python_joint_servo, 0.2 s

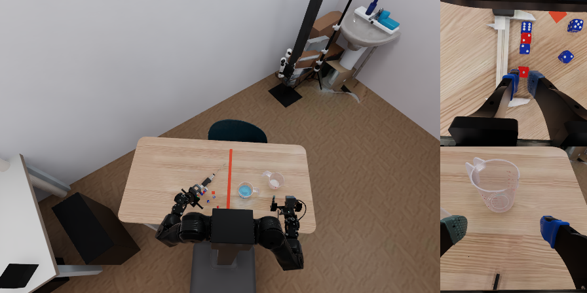R joints -26 35 12 79 29 14 15, 238 -304 101, 87 3 -49, 3 -100 1, 95. L joints 0 -38 21 79 -24 -27 31, 232 194 31, 35 -28 -90, -62 -78 0, 13. Camera -121 39 1347, 47 2 -88, 5 -100 0
right.servo_j([-0.453, 0.611, 0.212, 1.377, 0.515, 0.252, 0.257])
right.gripper.move(0.095)
left.servo_j([0.002, -0.660, 0.360, 1.372, -0.413, -0.463, 0.546])
left.gripper.move(0.013)

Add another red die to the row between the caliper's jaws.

left.servo_j([-0.027, -0.634, 0.378, 1.330, -0.391, -0.465, 0.529])
left.gripper.move(0.008)
